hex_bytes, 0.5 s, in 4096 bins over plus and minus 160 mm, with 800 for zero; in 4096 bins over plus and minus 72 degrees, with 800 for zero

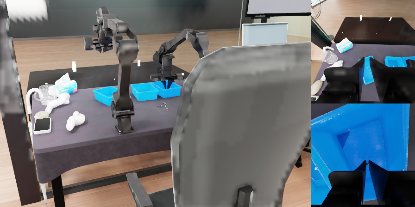R 66 496 1545, -1 100 -1, 99 1 16, 4. L -265 242 1385, -29 64 71, 93 1 37, 12. Camera 521, 0 35 94, 100 0 0

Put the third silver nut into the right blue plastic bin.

7D680E7EF7FF80F7FFC5B800800800800800800DBE
